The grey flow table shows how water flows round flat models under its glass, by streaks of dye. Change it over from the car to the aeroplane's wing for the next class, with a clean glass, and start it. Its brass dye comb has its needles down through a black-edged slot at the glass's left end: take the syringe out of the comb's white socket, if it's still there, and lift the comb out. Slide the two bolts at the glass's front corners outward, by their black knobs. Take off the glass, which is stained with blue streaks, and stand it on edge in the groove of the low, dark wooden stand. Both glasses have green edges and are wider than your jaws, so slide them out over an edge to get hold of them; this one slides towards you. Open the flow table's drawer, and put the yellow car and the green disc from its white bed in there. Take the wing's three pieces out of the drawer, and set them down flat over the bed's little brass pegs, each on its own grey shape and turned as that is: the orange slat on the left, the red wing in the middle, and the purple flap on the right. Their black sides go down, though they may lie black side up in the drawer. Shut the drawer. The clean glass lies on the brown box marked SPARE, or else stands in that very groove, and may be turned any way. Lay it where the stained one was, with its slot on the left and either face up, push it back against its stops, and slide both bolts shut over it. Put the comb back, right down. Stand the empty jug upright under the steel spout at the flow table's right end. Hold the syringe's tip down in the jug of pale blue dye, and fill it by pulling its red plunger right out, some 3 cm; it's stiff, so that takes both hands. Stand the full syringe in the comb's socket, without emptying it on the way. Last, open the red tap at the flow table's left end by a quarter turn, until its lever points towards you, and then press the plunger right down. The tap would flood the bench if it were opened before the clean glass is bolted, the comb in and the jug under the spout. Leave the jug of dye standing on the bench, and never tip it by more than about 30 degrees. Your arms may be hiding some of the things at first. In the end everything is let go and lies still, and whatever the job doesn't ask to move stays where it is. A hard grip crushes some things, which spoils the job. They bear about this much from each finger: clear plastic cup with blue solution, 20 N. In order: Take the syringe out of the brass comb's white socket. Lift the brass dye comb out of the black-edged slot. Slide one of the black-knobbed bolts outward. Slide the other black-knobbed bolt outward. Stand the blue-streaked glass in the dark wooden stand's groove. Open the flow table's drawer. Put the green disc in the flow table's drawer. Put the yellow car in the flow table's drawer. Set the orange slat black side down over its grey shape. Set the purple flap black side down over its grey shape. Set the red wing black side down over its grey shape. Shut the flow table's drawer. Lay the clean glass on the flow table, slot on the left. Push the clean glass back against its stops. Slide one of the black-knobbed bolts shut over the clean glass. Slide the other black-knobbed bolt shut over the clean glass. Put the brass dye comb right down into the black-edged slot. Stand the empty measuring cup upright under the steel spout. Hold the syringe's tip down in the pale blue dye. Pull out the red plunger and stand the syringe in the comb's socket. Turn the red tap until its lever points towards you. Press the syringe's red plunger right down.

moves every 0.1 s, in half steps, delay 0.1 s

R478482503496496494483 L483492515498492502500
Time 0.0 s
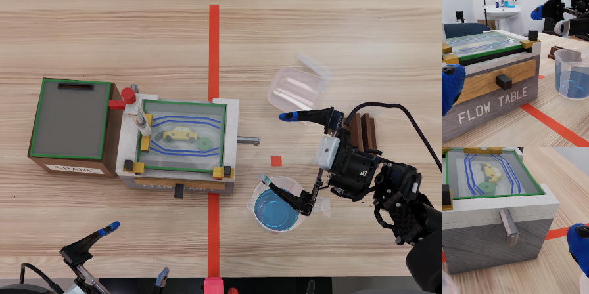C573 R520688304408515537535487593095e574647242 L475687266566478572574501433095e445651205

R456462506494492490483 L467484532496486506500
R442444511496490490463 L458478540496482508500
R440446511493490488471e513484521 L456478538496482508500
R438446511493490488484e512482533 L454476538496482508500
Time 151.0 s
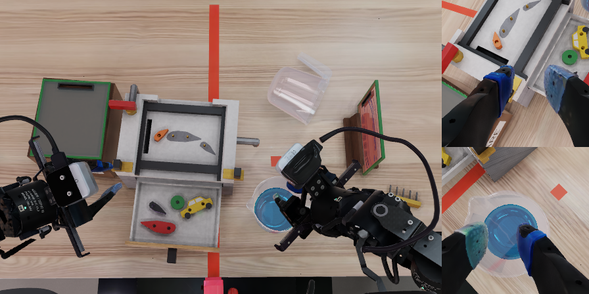C573 R527688286455581538571506570022e589625234 L467673289568557546542520412025e406608233

R579482512508518498500 L513508517486488511500
R581480512508520496500 L517508515485488511500
R583478510506520496500 L521508513483490511500
R575478510506516494500 L521506513484492509500
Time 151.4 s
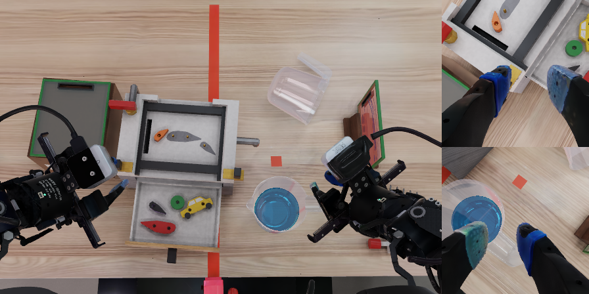C573 R540683290460577549580503560022e593609235 L468676291557570543549513414028e407613235

R562476507506514492500 L523508515481490511505
R550474502506514494500 L525514513475486513505
R530484499504508496500 L531510515475484513506
R516494497 L531510513477484513500e530570543
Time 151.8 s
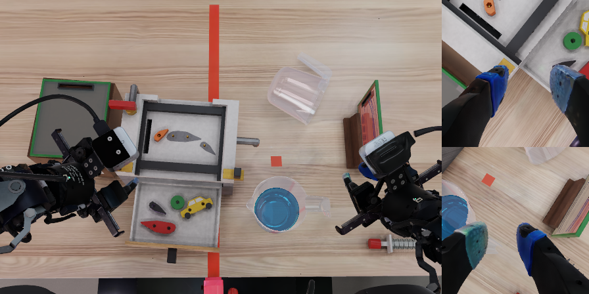C573 R550679291466575556585499552022e592597239 L470680292547581536555505417032e408620239

R504498500 L529508511477486515505e534566544
L526510505475484515500
L524508495475486517505
L520504493477486521500
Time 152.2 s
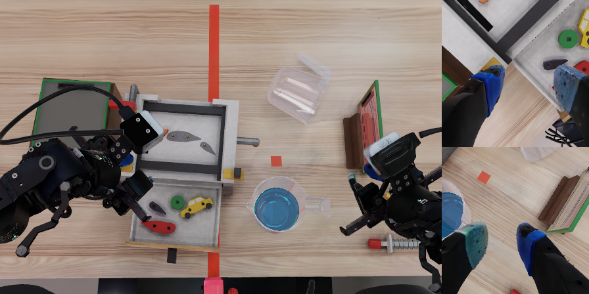C573 R552678291468576557586498552022e591595239 L473683292529593522567497425039e415632249

L517506487477486523500
L517510485479486521500
L517522477481484519500e532504548
L517530473483482519500e530502543
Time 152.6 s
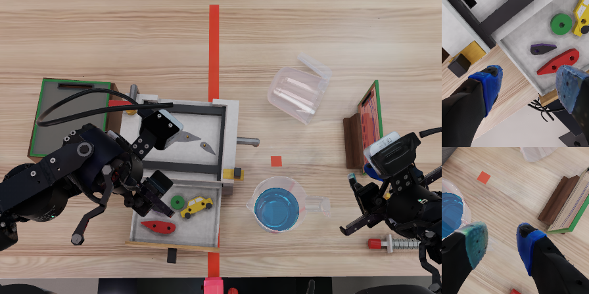C573 R552678291468576557586498551022e591594239 L475685289514599510575496433041e421637257

L509518484491492512500
L510514492496496508500
L505518488496492508500
L505514488496494506500
